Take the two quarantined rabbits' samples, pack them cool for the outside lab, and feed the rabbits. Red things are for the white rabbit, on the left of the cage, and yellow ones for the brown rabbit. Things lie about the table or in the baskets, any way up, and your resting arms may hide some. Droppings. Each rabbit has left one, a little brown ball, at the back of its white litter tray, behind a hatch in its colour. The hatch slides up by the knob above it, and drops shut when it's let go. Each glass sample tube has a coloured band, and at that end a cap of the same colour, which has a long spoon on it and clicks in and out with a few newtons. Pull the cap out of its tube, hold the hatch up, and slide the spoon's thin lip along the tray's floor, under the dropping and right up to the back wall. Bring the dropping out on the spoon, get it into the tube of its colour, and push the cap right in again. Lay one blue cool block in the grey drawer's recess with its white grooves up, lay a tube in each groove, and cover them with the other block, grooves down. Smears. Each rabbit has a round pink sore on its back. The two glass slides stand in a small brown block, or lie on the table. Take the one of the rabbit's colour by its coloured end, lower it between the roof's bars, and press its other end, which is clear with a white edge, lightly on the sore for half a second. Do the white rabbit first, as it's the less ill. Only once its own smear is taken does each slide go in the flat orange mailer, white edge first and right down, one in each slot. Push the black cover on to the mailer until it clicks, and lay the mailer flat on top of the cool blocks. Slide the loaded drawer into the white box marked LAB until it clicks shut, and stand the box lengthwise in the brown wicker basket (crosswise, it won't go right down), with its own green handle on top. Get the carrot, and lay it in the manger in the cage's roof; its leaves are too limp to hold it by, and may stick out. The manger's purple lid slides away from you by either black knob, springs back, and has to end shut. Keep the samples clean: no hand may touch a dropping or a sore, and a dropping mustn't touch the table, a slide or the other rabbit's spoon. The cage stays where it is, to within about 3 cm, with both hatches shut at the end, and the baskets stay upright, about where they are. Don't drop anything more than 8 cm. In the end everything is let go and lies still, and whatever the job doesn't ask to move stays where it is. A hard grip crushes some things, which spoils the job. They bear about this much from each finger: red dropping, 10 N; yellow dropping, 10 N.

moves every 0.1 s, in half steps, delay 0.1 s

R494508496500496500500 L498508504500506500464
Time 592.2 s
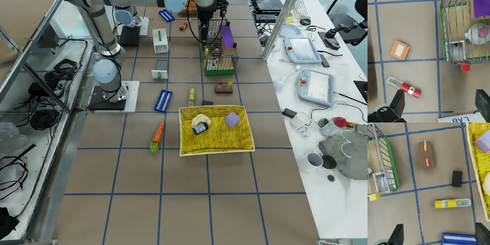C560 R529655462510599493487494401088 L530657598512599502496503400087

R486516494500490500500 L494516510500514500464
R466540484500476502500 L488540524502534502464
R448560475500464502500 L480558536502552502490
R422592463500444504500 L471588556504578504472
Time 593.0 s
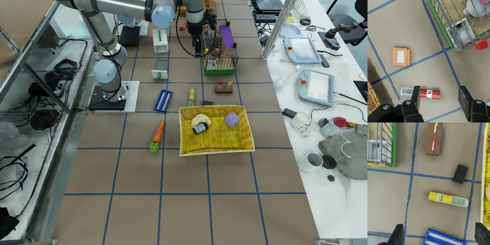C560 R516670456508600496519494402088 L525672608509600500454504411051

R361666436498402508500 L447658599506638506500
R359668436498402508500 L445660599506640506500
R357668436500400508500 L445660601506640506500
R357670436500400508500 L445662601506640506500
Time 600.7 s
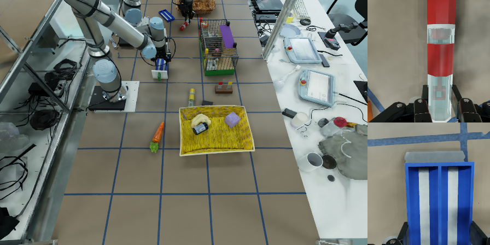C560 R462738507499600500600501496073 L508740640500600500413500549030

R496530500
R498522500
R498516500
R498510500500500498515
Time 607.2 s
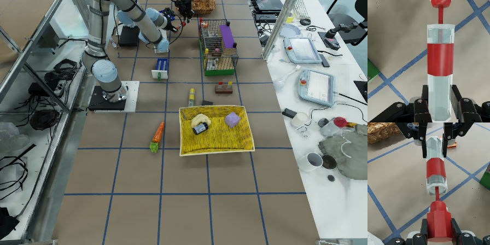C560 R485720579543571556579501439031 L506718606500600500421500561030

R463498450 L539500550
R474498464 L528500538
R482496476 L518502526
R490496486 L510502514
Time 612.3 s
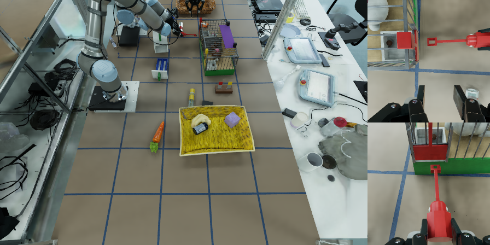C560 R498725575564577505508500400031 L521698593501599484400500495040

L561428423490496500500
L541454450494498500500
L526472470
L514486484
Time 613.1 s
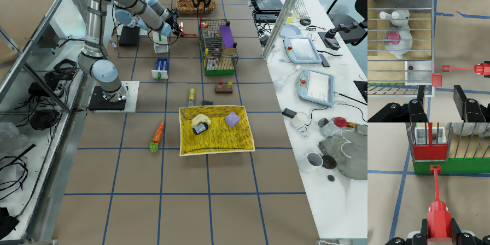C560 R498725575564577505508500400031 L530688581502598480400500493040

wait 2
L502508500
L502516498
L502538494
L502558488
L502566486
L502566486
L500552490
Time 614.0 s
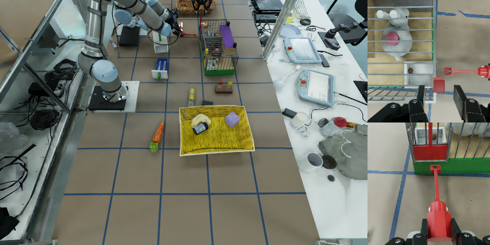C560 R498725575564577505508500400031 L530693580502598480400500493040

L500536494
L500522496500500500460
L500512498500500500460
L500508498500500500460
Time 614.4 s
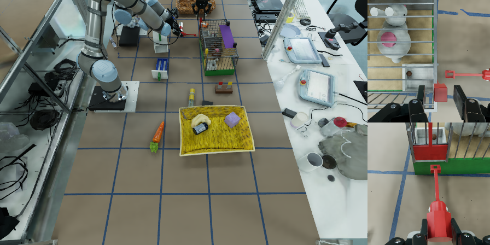C560 R498725575564577505508500400031 L530698579502598480400500493040

L498506500
L498504500500500500468
L500502500500500500483
L500502500500500500484
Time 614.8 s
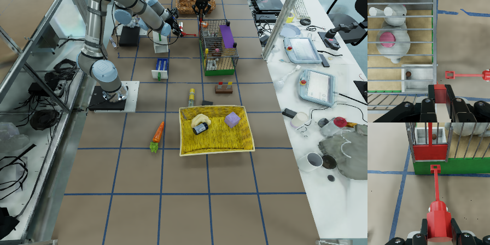C560 R498725575564577505508500400031 L530698579502598479400500493016

L500502500500500500484
L500496500
R502500500 L500490500
R506500500 L500472500
R510500500 L500456500
R518500500 L500452500
R522500502 L500454500
R536502504 L500466500
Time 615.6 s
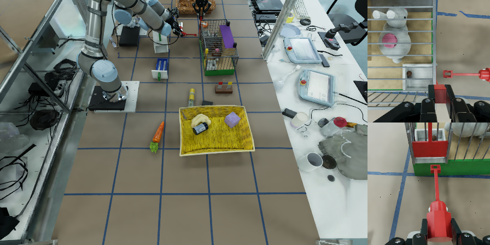C560 R499724575564577505508501400031 L530695579501598479400500493016

R548504503 L500478500
R560506503 L500486500
R568508505 L500492500
R564512503 L500496500
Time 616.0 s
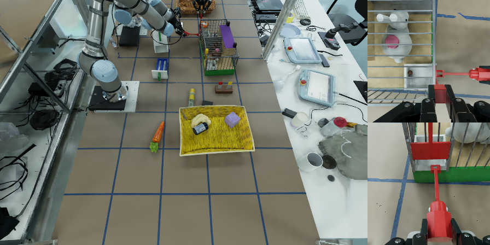C560 R504724575564577505508501400031 L530691579501598479400500493016

R560516503
R550520503
R544522503
R538518504
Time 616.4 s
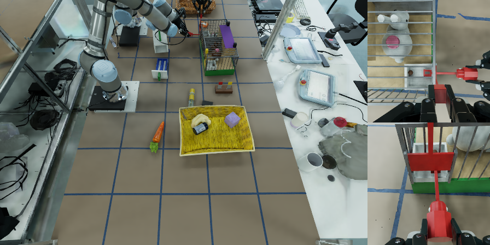C560 R511725576564577505508501400031 L530691579502598479400500493016

R536516502
R532512502
R532508502
R530506502
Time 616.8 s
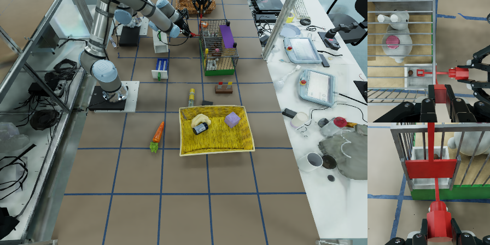C560 R516727576564577505508501400031 L530691579502598479400500493016

R530504502
R526506502
R522506502
R514506502
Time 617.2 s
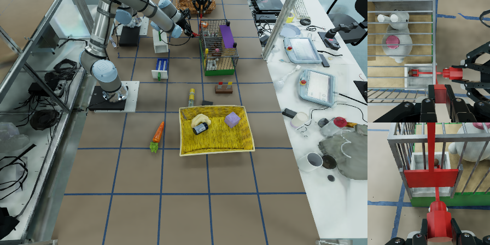C560 R519727576564577505508501400031 L530691579502598479400500493016

R510506500
R504504500
R500504500
R496504500500500498490
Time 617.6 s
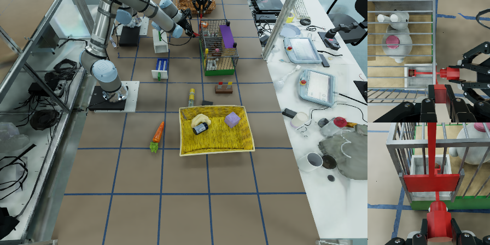C560 R521727576564577505508501400031 L530691579502598480400500493016

R494504498500500496490
R492506498502500490490
R490506498502500486490
R482508498502500484490
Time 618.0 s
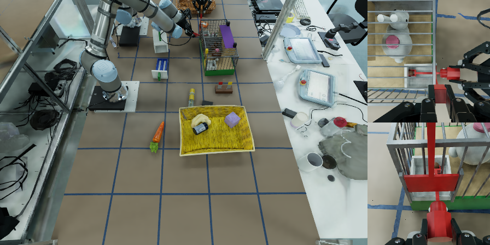C560 R520727576565575506508501400031 L530691579502598480400500493016

R474506498500500484490
R466506496500500486490
R458504497500500490490
R464504496500500494490
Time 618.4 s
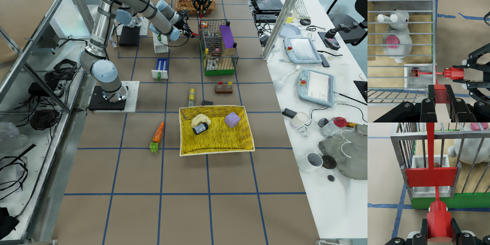C560 R518727576570571506508501400031 L530691579502598480400500493016

R470504496
R480504498
R488500498
R494498500
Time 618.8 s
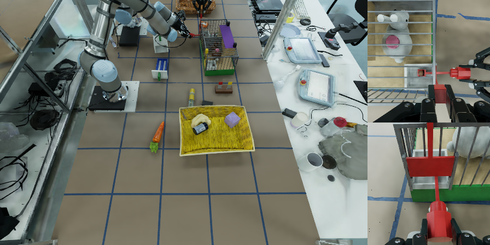C560 R514728576571570506508501400031 L530691579502598480400500493016

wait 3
R494500500
R488500498
R470500498
R454498497500500498490
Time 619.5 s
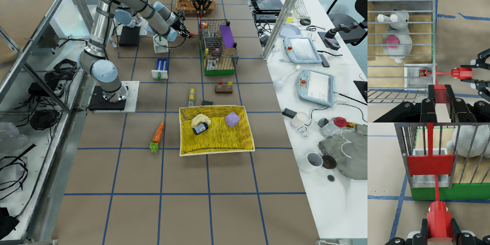C560 R513728576572570506508501400031 L530691579502598480400500493016

R436498495
R422498493
R420500493 L500508500
R422500493 L500516500
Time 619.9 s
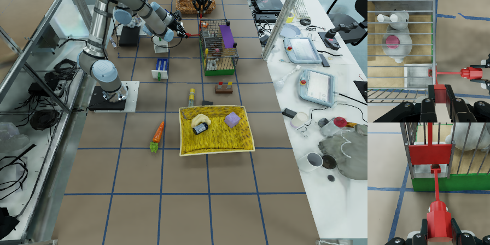C560 R506728575572569506508501400031 L530691579502598480400500493016

R440500495 L500530500
R456500497 L500544500
R474500498 L500546500
R486500500 L500542500
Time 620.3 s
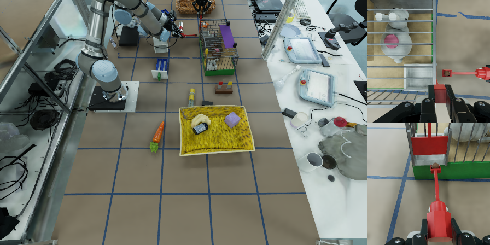C560 R499728574572569506508501400031 L530694579502598480400500493016

R492500500 L500530500500500500536
L500520500500500500536
L500512500500500500536
L500508500500500500536
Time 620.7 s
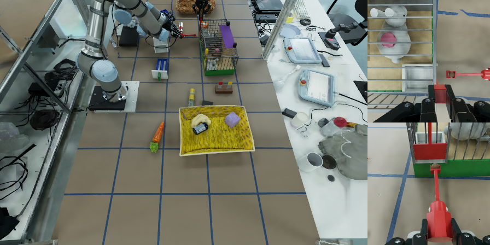C560 R497727575572569506508501400031 L530698579502598480400500493017

L498498504500500500534
L494488508500500500517
L478470528502502500500
L465452546506502500500
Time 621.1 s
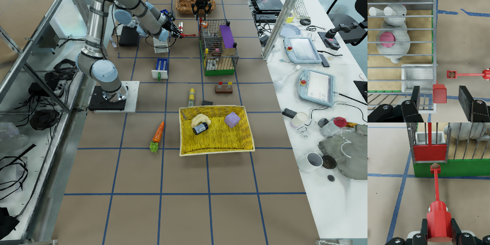C560 R497728574572569506508501400031 L530698579502598480400500493052

L437450581510504500500
L415454611514506500500
L394470637518506502500
L380486655520508502500
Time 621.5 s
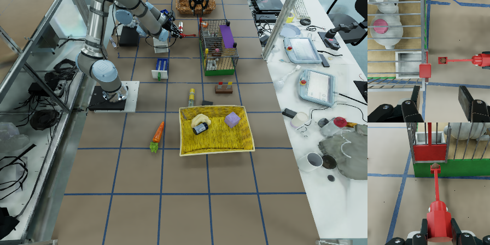C560 R497728574572569506508501400031 L524693587501598483400500494052

L378518657520508502500
L380544653520508502500
L392584637518508500500
L403618623516506500500
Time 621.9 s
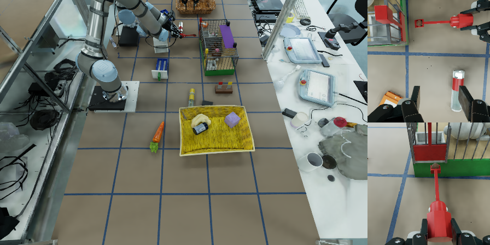C560 R497728574572569506508501400031 L510695606500600491400500498052

L417646605514506500500
L427664593512506500500
L441654577510504500500
L449642563508504500500
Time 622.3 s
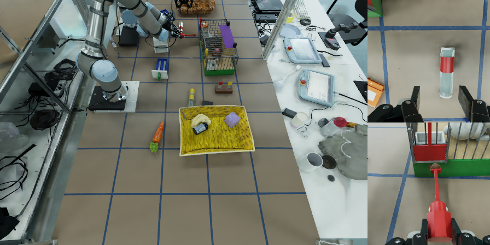C560 R497728574572569506508501400031 L499711619500600497400500500052

L463606546506502500500
L472576532
L482546520
L490524512
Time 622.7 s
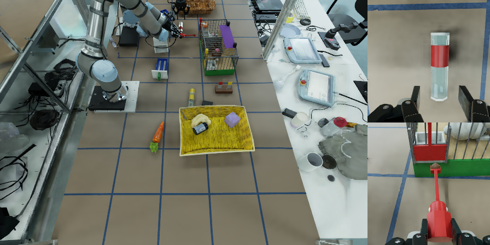C560 R497728574572569506508501400031 L494726625500600499400500501052

L496512508
L498504506
hold
hold
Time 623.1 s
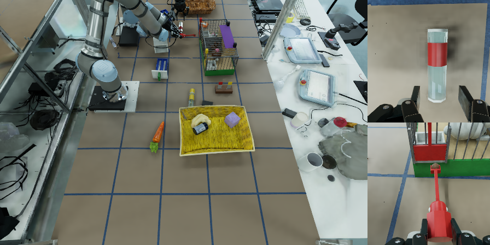C560 R497728574572569506508501400031 L493728626500600500400500501052

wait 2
L500508502
L500518500
L502540500
L500560500
L500566500
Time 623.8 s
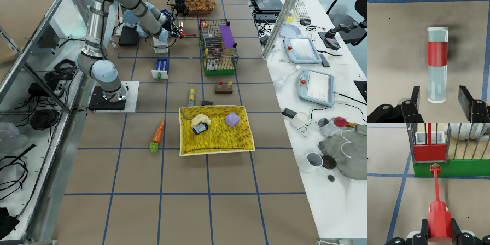C560 R497728574572569506508501400031 L493730627500600500400500501052

L500568500
L500554500
L500540500
L500524500500500500460
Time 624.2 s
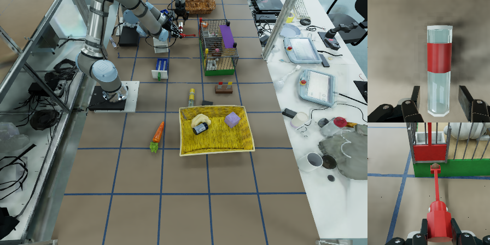C560 R497728574572569506508501400031 L494738627500600500400500501052

L500512500500500500460
L500506498500500500460
hold
L500502498500500500460
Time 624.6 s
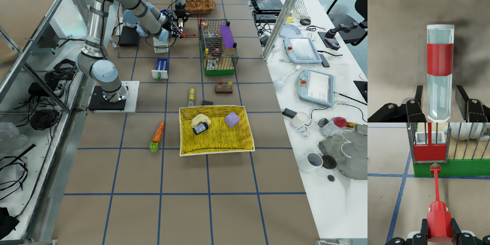C560 R497728574572569506508501400031 L494740627500600500400500501037

L500502500500500500470
L500502500500500500470
L500502500500500500470
R500500500500496500490 L500494498
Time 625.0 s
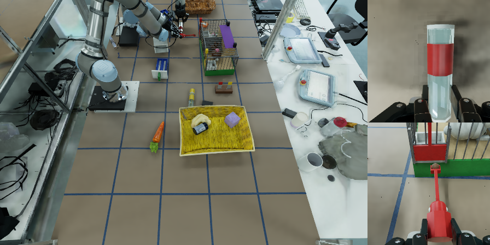C560 R497728574572569506508501400031 L494740627501600500400501501030

R500500500500490500490 L498486498
R500498500500476500490 L498462500
R498498500500464500490 L500438500
R498498502500444500490 L504420502
R496498502500430500490 L504410502
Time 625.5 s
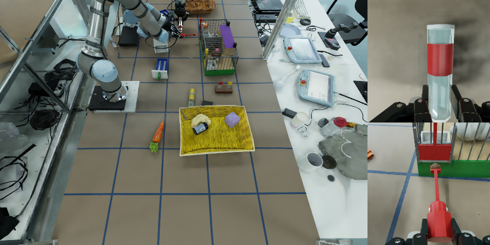C560 R497728575571569512516501401031 L493737626500600500400500502030

R494496504500418500490 L502422502
R492494504500410500490 L502438502
R490494504500404500490 L502458500
R490494504500402500490 L502474500
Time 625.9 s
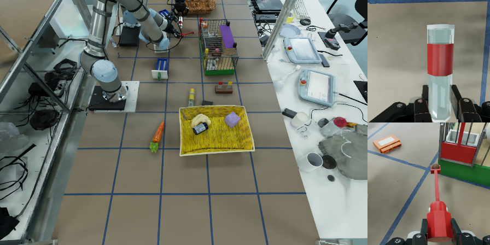C560 R497728575563570534547501412031 L493728627500600500400500501030

R488492502500400500490 L502484500
R488492502500400500490 L502490500
R488492500500400500490 L502494500
R488494500500402500490 L502496500
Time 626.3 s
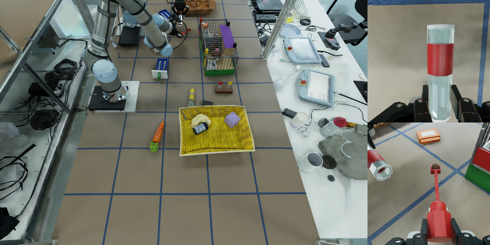C560 R495727576543571556579501438031 L493725627500600500400500501030

R488494500500406500490
R490492500502410500490
R492492500502424500490
R494492498502436500490
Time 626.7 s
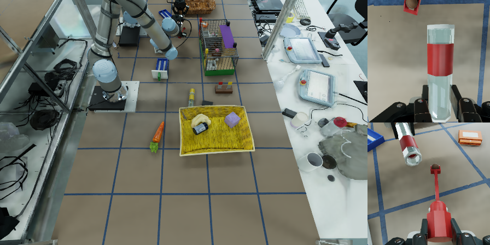C560 R494727576518572568597501474031 L493725627500600500400500502030

R496494498502454500490
R496496498502468500490
R498498500502482500490
R498498500500490500490
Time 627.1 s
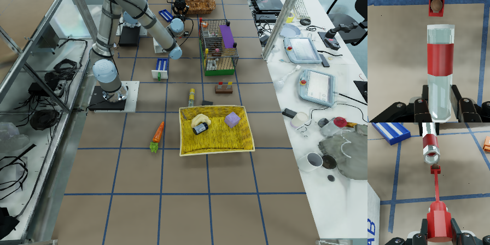C560 R493727576502571570600501496031 L494725627500600500400500501030

hold
hold
hold
hold
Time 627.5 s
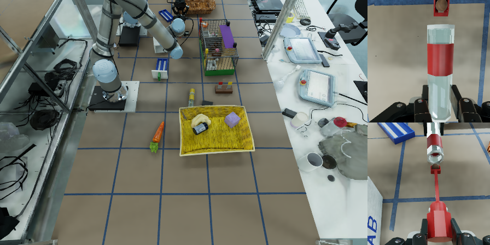C560 R493727576500571570600501499031 L494725627501600500400501501030

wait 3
R502500502
R502500504
R502500510
R502502516502500502490
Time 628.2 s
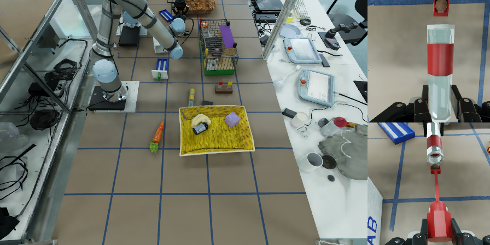C560 R493726576500571570600501499031 L494725627500600500400500501030

R500502524
R500504530
R498504538
R499504544
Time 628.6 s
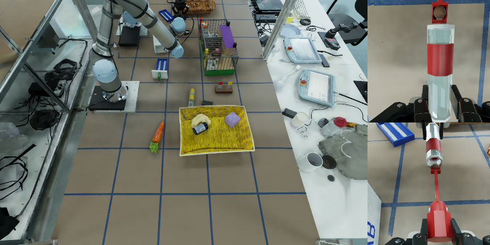C560 R494726578500571571600502499031 L494725627500600500400500501030

R499504554
R499506560
R499506566
R499506570
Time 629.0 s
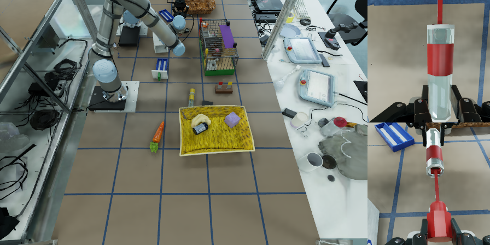C560 R494726584499570571600502499031 L494725627500600500400500501030

R499506572
R499506572
R499506564
R499504556
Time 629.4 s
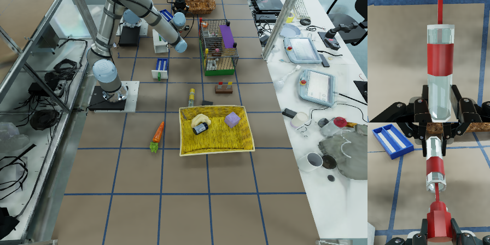C560 R494726593499570571600502499031 L494725627500600500400500501030

R501504546
R500504538
R500506532
R498506528
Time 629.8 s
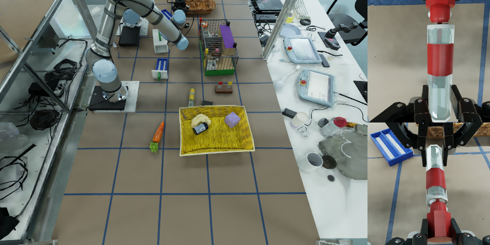C560 R494726599500570571600502499031 L494725627500600500400500501030

R498506526
R498504524
R498504518
R498506514
